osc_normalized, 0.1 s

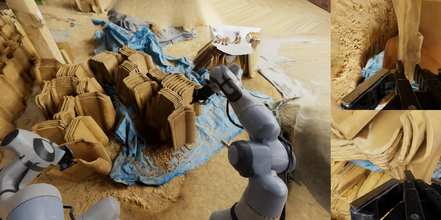R 666 -146 364, -5 63 -77, -81 -48 -33, 0. L 273 499 301, 17 -16 -97, 92 38 10, 19. Camera -52 -12 1113, 66 4 -75, 4 -100 -1

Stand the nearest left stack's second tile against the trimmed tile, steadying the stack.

[0.000, 0.000, 0.000, 0.000, 0.000, 0.000, 1.00, 0.000, -0.003, 0.000, 0.000, 0.000, 0.000, 0.59]
